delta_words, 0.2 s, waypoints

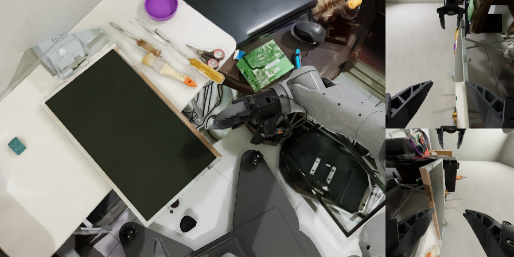R 55 889 269, -94 0 -35, 0 -100 0, 66. L -78 890 -23, -21 0 98, 0 100 0, 66. Camera 1068, 0 96 27, 100 0 0

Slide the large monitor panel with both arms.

R left 13 down 22 near 3 tipaway 0 close 1 L left 5 down 24 away 17 tipaway 0 close 2
